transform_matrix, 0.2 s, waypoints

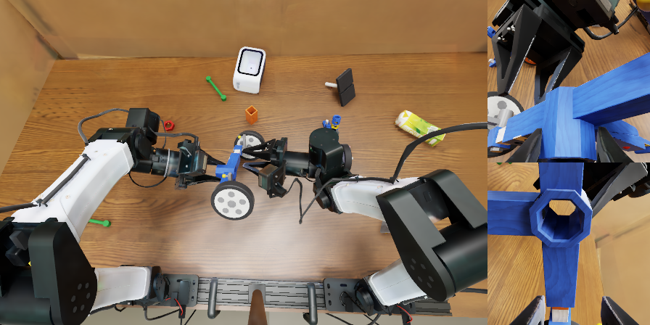R 296 31 160, 19 97 -16, 56 3 83, 39. L 253 96 185, 1 -90 -43, -99 6 -14, 33. Camera 42 6 748, 38 5 -92, 2 -100 -5
right matrix: -0.808 0.558 0.190 0.296 0.246 0.026 0.969 0.031 0.536 0.829 -0.158 0.160; gripper: 0.039
left matrix: -0.152 -0.988 0.008 0.253 -0.422 0.058 -0.905 0.096 0.894 -0.141 -0.426 0.185; gripper: 0.033

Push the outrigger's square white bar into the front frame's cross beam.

right matrix: -0.778 0.570 0.264 0.306 0.332 0.017 0.943 0.017 0.533 0.821 -0.202 0.146; gripper: 0.040
left gripper: 0.012
